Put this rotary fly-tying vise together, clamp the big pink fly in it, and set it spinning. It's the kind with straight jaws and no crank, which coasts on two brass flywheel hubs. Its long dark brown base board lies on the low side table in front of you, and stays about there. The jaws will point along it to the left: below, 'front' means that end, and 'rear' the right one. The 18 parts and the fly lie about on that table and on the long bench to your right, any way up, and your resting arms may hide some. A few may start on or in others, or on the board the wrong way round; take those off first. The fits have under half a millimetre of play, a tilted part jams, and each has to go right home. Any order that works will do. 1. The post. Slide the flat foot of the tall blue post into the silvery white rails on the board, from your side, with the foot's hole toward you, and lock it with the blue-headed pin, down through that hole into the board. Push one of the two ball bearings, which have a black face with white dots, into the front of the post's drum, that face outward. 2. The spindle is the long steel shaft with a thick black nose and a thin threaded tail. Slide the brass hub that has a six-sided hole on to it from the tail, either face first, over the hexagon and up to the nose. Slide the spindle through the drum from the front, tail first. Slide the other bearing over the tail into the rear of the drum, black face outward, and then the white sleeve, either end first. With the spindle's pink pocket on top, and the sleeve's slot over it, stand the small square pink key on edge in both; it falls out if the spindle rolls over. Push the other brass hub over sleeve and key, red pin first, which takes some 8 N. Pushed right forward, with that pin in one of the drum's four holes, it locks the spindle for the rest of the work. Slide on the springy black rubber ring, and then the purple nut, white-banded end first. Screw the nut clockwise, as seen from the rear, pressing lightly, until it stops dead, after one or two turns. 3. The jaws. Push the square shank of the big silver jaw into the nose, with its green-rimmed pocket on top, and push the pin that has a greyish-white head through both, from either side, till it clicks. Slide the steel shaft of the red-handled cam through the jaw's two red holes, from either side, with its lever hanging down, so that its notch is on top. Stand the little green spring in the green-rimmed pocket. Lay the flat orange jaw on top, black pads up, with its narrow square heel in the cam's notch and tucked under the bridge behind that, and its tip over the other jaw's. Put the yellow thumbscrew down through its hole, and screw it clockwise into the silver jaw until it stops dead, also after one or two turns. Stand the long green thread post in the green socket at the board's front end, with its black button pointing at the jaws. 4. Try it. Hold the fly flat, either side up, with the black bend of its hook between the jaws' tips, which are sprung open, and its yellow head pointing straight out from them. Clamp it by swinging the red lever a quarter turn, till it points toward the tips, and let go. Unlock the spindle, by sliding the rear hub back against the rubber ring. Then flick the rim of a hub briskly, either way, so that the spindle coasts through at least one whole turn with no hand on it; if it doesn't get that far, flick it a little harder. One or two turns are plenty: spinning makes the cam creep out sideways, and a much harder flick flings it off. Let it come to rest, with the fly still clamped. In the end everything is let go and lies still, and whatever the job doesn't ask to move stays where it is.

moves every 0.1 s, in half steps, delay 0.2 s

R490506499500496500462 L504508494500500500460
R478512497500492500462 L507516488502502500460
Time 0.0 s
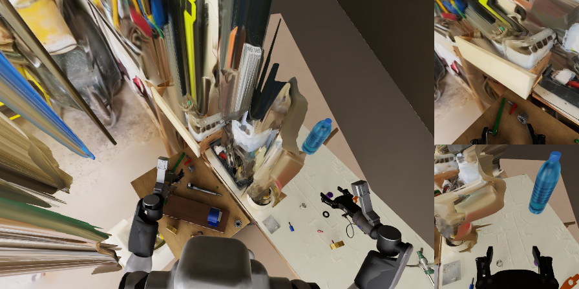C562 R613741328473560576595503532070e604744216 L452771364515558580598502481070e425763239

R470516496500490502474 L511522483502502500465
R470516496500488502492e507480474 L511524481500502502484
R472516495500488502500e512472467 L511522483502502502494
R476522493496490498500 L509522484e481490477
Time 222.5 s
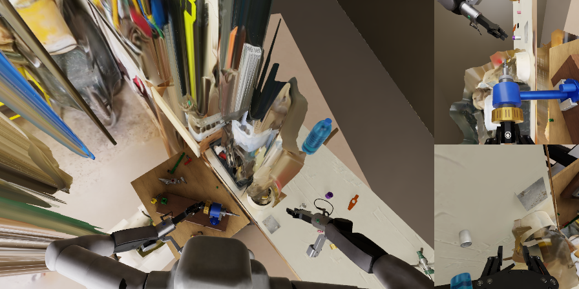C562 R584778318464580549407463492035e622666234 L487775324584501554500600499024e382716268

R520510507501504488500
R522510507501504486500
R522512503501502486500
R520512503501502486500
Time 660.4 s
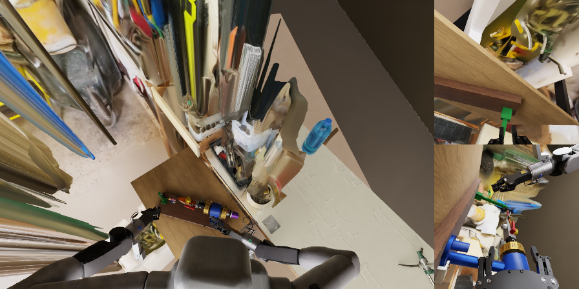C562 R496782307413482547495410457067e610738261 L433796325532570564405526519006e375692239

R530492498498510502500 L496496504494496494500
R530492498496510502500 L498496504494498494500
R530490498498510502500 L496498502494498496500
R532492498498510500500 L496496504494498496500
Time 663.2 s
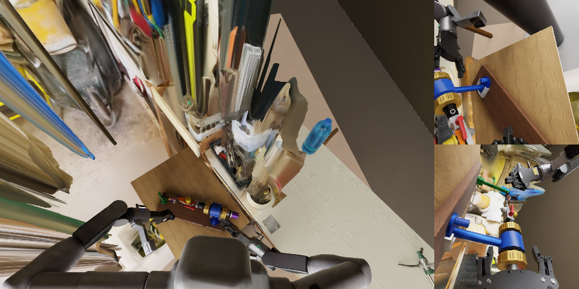C562 R506779307420482557492409460070e615734255 L455786311565576511432564464000e375695248

L523496487488502495500
L523496489488502495500
L525496489486500495500
L527498489486498495500
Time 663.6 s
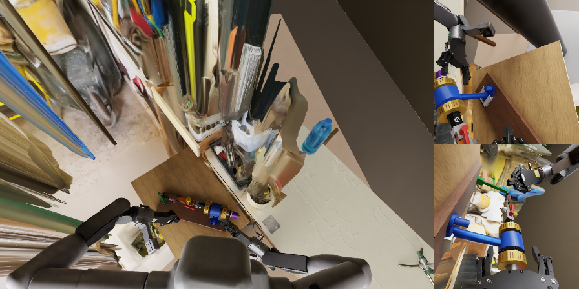C562 R506779307420482557492409460070e615734255 L460785308568574504434563458000e375696251

L527498489488498495500
L525498489486500497500
L516500493492500498500
L516498497494498496500
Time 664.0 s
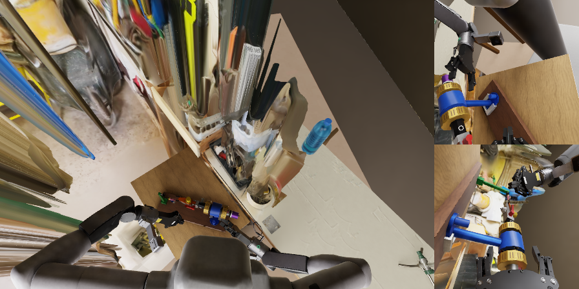C562 R506779307420482557492409460070e615734255 L466784306570571497437561451000e375697255

L522496495490496495500
L528496493486498495500
L528498493486498495500
L528498493486498495500
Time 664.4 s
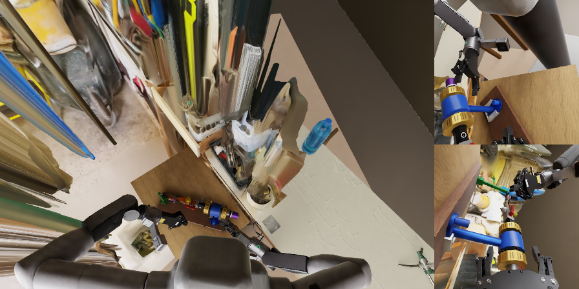C562 R506779307420482557492409460070e615734255 L470784304573568493440559446000e376698258

L516500495492498498500
L516498499492498498500
L524494497488496497500
L526494499490496495500
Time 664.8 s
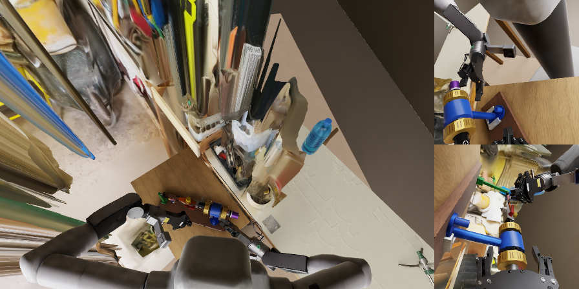C562 R506779307420482557492409460070e615734255 L475783303575566489442556441000e377700261

L522494499490498497500
L520496499490496497500
L518496501492496496500
L514496501494498498500
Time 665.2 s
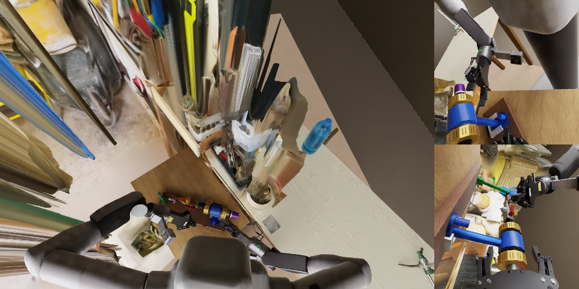C562 R506779307420482557492409460070e615734255 L480781303577562486445553435000e378701264

L512498499494498498500
L512496501494498498500e502512504
L512496501494498498500
L512496503494498498500
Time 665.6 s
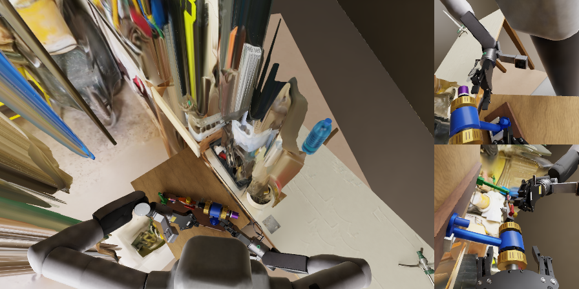C562 R506779307420482557492409460070e615734255 L483781302578560484447550432000e378702266

L510498501496498498500
L508498504496498498500
L510496501
L508498502496498498500
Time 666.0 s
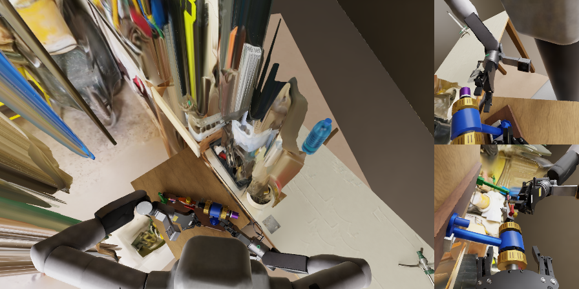C562 R506779307420482557492409460070e615734255 L485780302579559483449548429000e379704267

L508496502
L508496502496498498500
L510496501
L508498502496498498500
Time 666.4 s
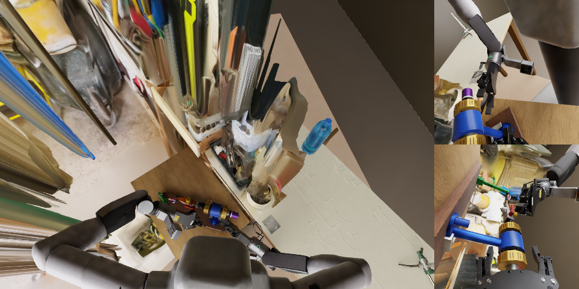C562 R506779307420482557492409460070e615734255 L487779302580557482450547427000e379704268

L508498502
L508498502496498498500
L510498501
L506498502496500500500
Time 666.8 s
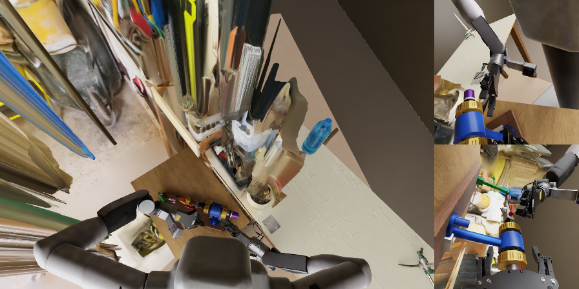C562 R506779307420482557492409460070e615734255 L488779303581556482451546426000e380705269

hold
hold
L500500504
L500500504
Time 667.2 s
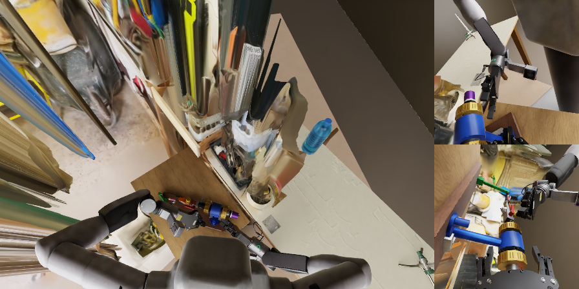C562 R506779307420482557492409460070e615734255 L489778302581555480452544424000e380705270

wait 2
R500498506500502502500
R503494512500506502500
R501492514500508502500
R499494512500506502500
R499494510500504502500
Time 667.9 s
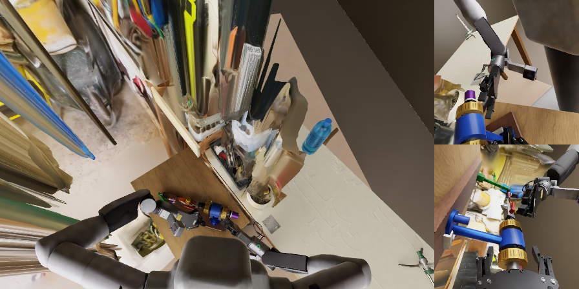C562 R507778308422482560491409460070e615734255 L489779302581555480452544424000e380705270

R499494510498506502500
R498494508
R498494506500504502500
R500496506
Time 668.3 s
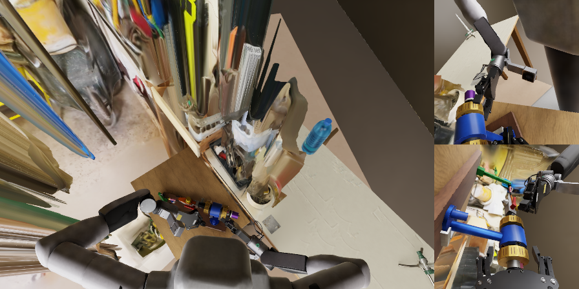C562 R507777311425482563490408461070e614735255 L489779303581555481452544424000e380705270

R498496506500504500500
R498496508
R498494506500504502500
R498494508
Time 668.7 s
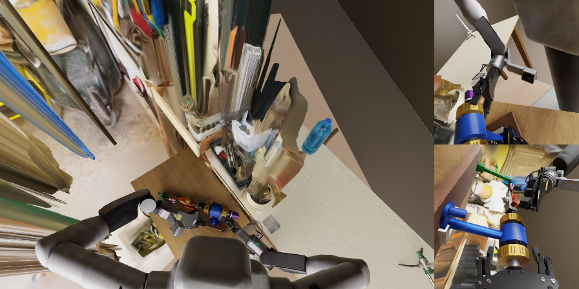C562 R507777312426482565489408462070e614735255 L489779303581555481452544424000e380705270

R498494506498504502500
R498494508
R498494508500504502500
R500496508
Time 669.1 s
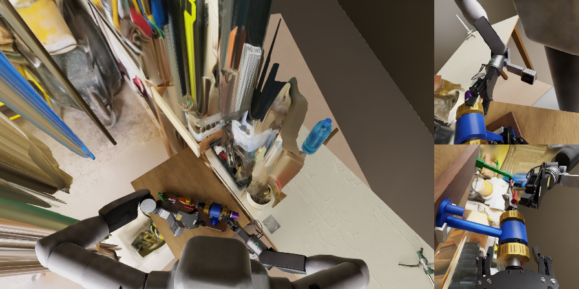C562 R508776314428481567489408463070e614735255 L489779303581555481452544424000e380705270

R498498504500502502500
R498498502500502500460
R498498500500500500460
R498500498500500500460
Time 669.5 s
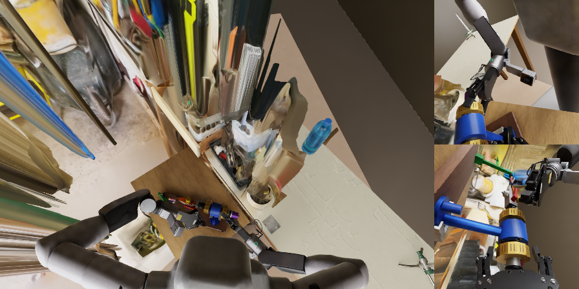C562 R508775315430481569488408463064e614736255 L489779303581555481452544424000e380705270

R498500498500500500460
R498500498500500500460
hold
hold
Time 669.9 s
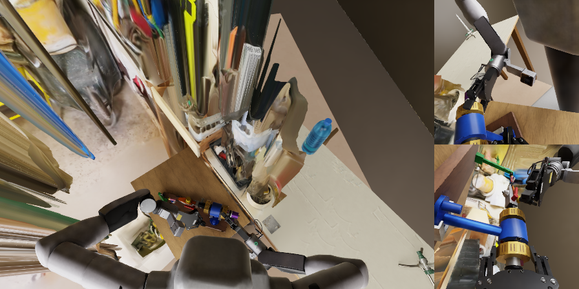C562 R508775315431481569488408463059e614736255 L489779303581555481452544424000e380705270

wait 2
R502500498
R504500498
R508500496
R508500496
R510500496
R510500496
R510500497
R510500497
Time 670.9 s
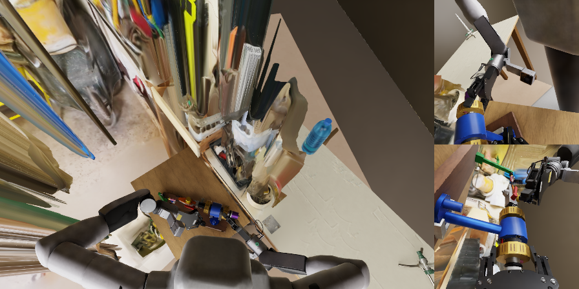C562 R509775314430481569488408463059e614735254 L489779303581555481452544424000e380705270

R510500497
R506500498
hold
hold
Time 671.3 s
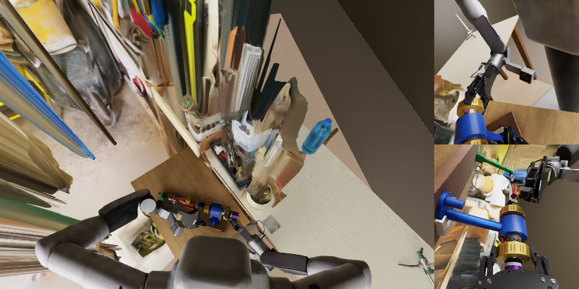C562 R511775314430481569488408463059e615734254 L489779303581555481452544424000e380705270

hold
R504498498
R506498498
hold
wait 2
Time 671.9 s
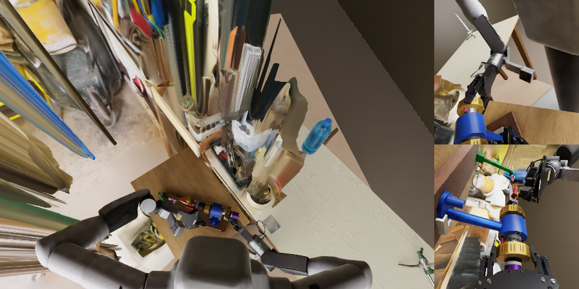C562 R511775314430481569488408463059e615734254 L489779303581555481452544424000e380705270

hold
R500500500
R500500502
R500500502500500500514
R500500500500500500513
R500498500500500500511
hold
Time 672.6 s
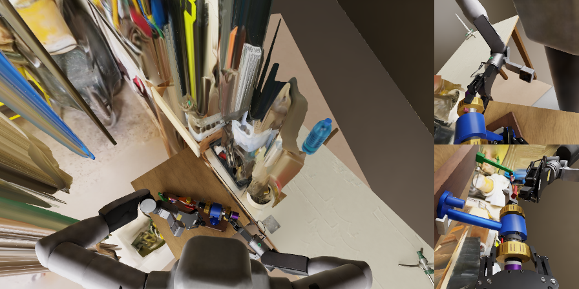C562 R511775314430481569488408463063e615734254 L489779303581555481452544424000e380705270

hold
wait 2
R498504494502494500500
R495508486502490500500
R497510486502490498500
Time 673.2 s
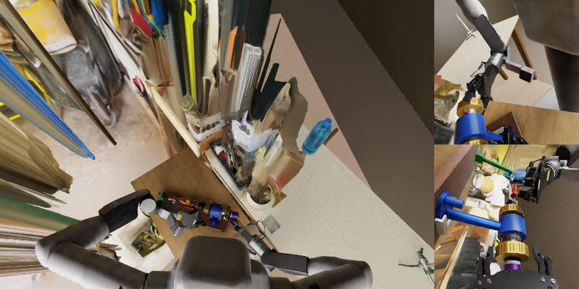C562 R511775313430481569489408463070e615734253 L489779303581555481452544424000e380705270

R497508486502492498500
R499508490502492498500
R497506490500492498500
R500504492
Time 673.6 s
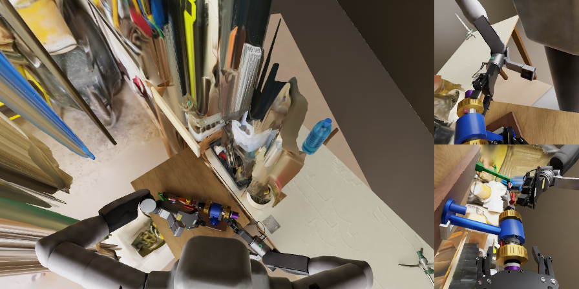C562 R510776310425481564491408461070e616733254 L489779303581555481452544424000e380705270

R502502492500496500500
R501500490
R504502492502498498500
R504502492
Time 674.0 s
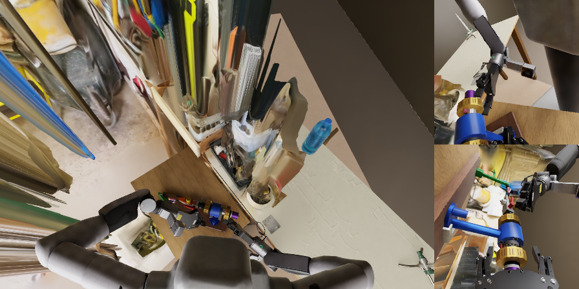C562 R510777308423481561492408461070e616733254 L489779303581555481452544424000e380705270

R502502492500498500500
R501502490500496500500
R501502490
R504504492500496500500
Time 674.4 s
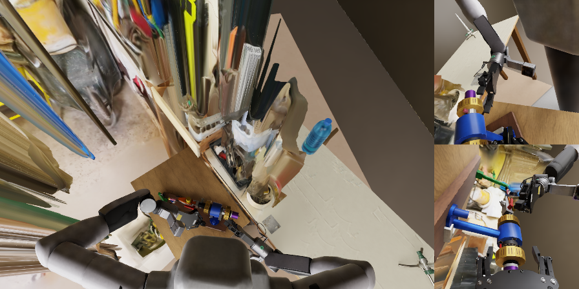C562 R510777307422481560492409460070e616732253 L489779303581555481452544424000e380705270

R501502490
R502504492
R502502492500498498500
R502502492
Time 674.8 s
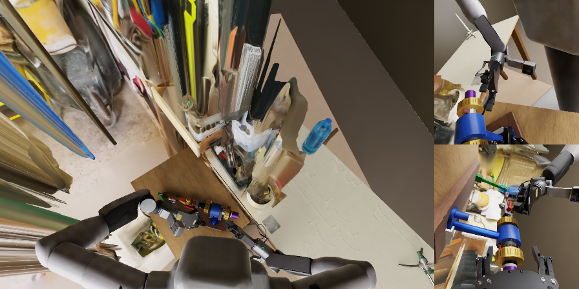C562 R510778305421481558493409460070e617732253 L489779303581555481452544424000e380705270

R502500496
hold
hold
hold
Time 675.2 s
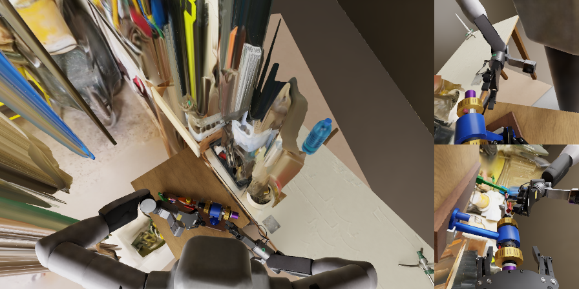C562 R511778303420482557492409460070e617731253 L489778303581555481452544424000e380705271

hold
L496496500
L494490500502502498500
L506464540
L518442579
L527432603
L527432603
L527432607
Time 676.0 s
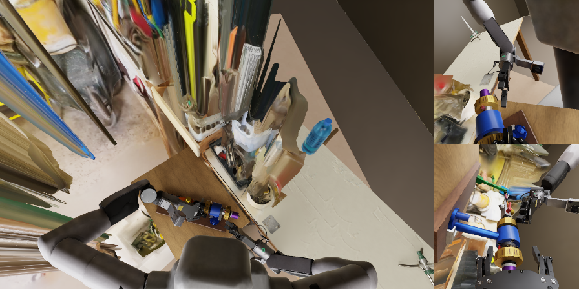C562 R511778303420482557492409460070e617731253 L491770312581554479452544424000e382704275

L529430603
L517458563
L505486522e506506510
Le500510496
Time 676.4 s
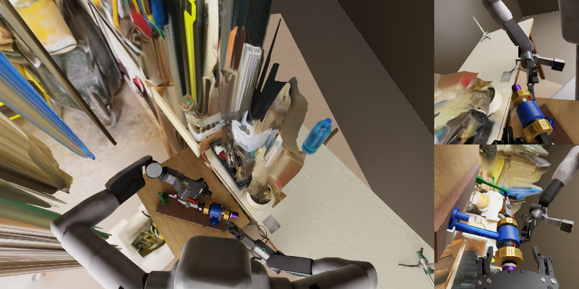C562 R511778303420482557492409460070e617731253 L497757331582554480452545425000e388703286

hold
L498504498
L498504498
L498504498
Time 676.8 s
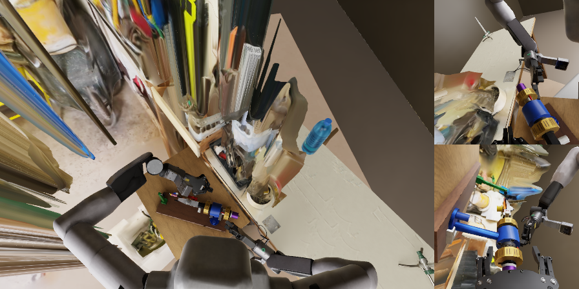C562 R511778303420482557492409460070e617731253 L497756333582554480452546425000e389704288

hold
hold
hold
hold
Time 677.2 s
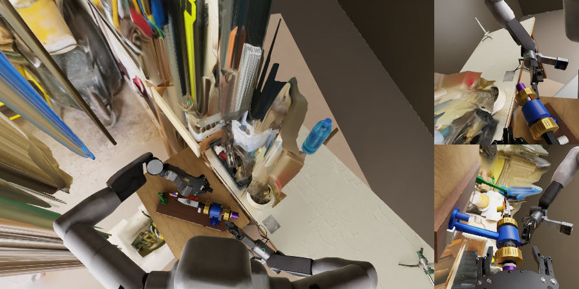C562 R511778303420482557492409460070e617731253 L497757333581555480452545425000e389704288

hold
hold
hold
hold
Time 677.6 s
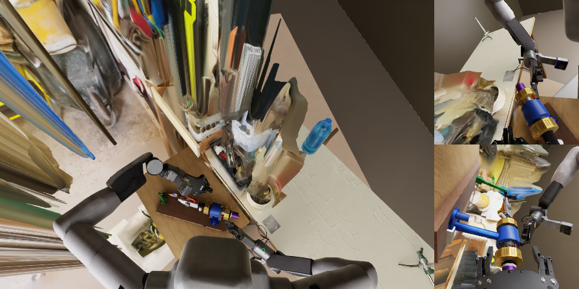C562 R511778303420482557492409460070e617731253 L497757333581555480452545425000e389704287

hold
hold
hold
hold
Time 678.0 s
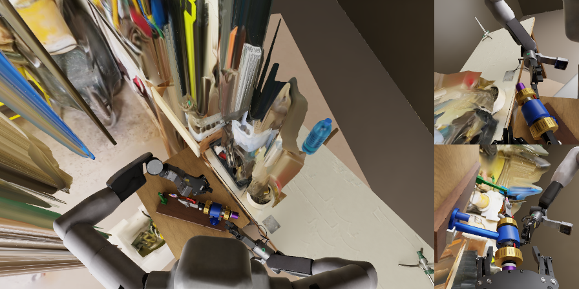C562 R511778303420482557492409460070e617731253 L497757333581555480452545425000e389704287

hold
hold
hold
hold
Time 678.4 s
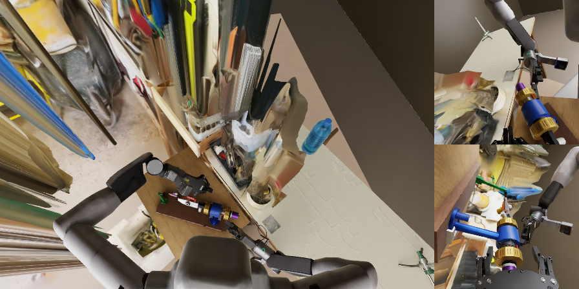C562 R511778303420482557492409460070e617731253 L497757333581555480452545425000e389704287

hold
hold
hold
hold
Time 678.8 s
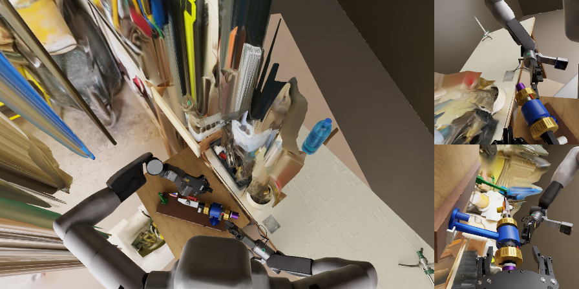C562 R511778303420482557492409460070e617731253 L497757333581555480452545425000e389704287

hold
hold
hold
hold
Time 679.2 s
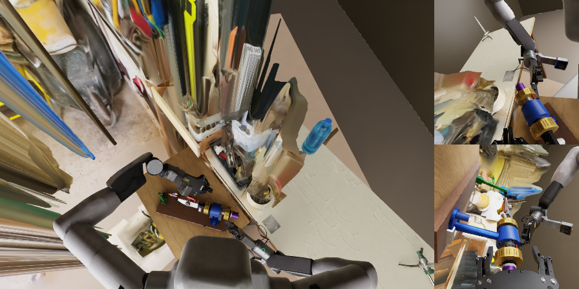C562 R511778303420482557492409460070e617731253 L497757333581555480452545425000e389704287

hold
hold
hold
hold
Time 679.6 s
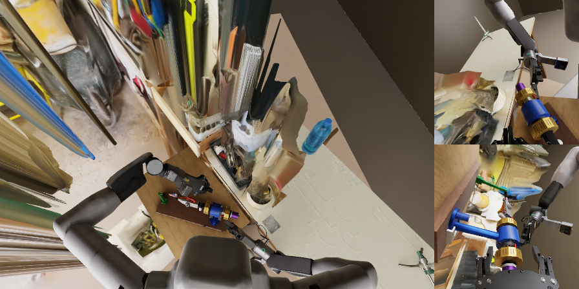C562 R511778303420482557492409460070e617731253 L497757333581555480452545425000e389704287

hold
hold
hold
hold
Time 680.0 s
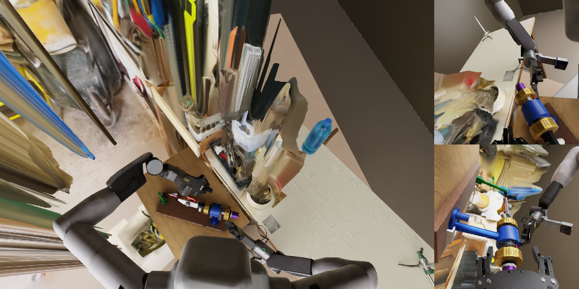C562 R511778303420482557492409460070e617731253 L497757333581555480452545425000e389704287

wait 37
L493504472
L483510443
L478514429
L480520429
L482524431
L480526429
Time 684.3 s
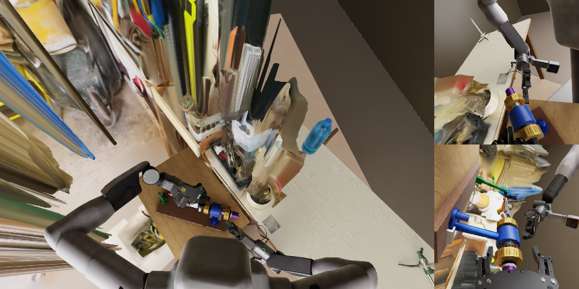C562 R511778303420482557492409460070e617731253 L494759322581555481451546425000e384703280

L487516451
L490524456
L489538450
L485548439
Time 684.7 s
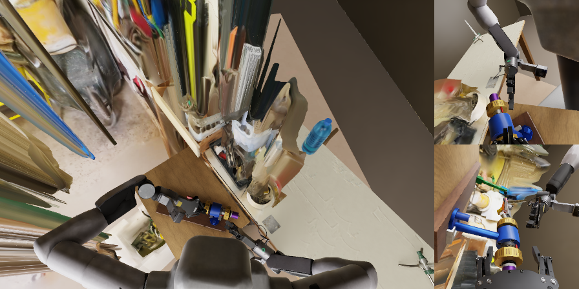C562 R511778303420482557492409460070e617731253 L491763311581555481451546425000e380703271

L490530458
L492534466
L492542468
L490544464
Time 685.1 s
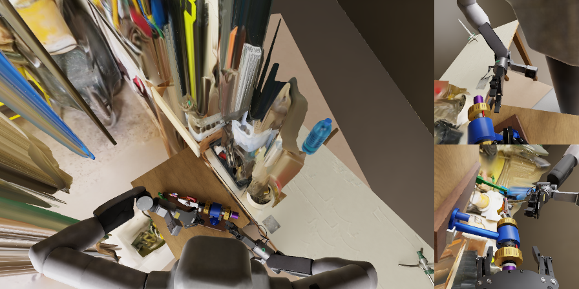C562 R511778303420482557492409460070e617731253 L488770302581555481451546425000e378703267

L493536472
L495524480
L497522486
L497520490
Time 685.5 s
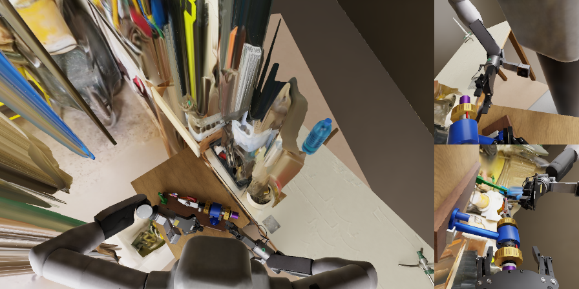C562 R511778303420482557492409460070e617731253 L487778297581555480451546426000e378704265

L497520490
L500516492
L500514492
L500514492
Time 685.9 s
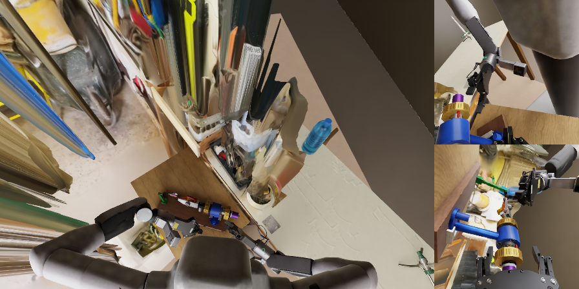C562 R511778303420482557492409460070e617731253 L486782295581555481452545425000e378704265

L500514492
L500512494
L500506496
hold
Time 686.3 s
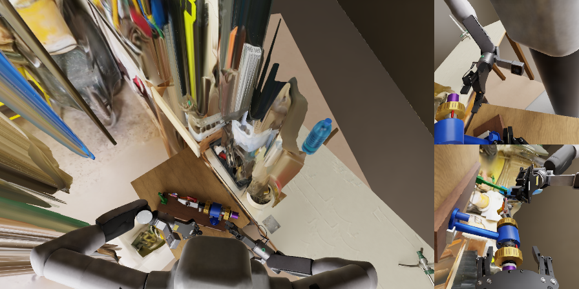C562 R511778303420482557492409460070e617731253 L486784293581555481452545425000e378705265

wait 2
L512474539
L524446579
L530428609
L529428607
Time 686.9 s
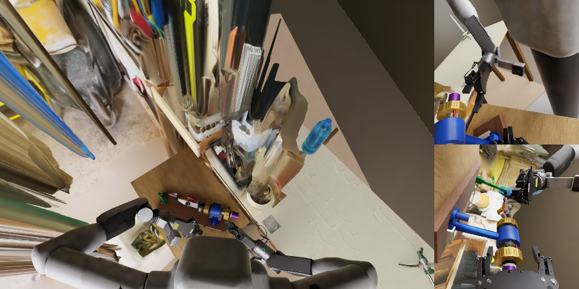C562 R511778303420482557492409460070e617731253 L487782297581555479451544424000e379705267

L529428607
L529428607
L528430615
L528430609
